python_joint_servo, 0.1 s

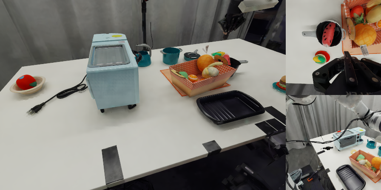R joints -6 27 -17 -102 9 140 -14, 656 -258 216, 17 -11 -98, 21 98 -7, 0. Camera 167 407 427, 72 -31 -62, -41 -91 -3
arm.servo_j([-0.101, 0.474, -0.293, -1.783, 0.149, 2.441, -0.250])
arm.gripper.move(0.000)

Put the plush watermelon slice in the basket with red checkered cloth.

arm.servo_j([-0.109, 0.495, -0.302, -1.769, 0.153, 2.438, -0.223])
arm.gripper.move(0.040)
